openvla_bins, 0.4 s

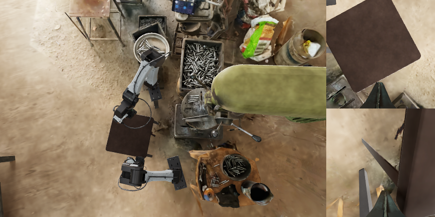R -170 405 1484, 6 -4 100, 14 -99 -5, 0. L -241 54 1246, -26 49 83, -78 -61 12, 0. Camera 1666, 0 -19 -98

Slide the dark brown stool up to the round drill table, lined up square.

128 129 132 128 128 128 0 128 128 128 128 128 128 0
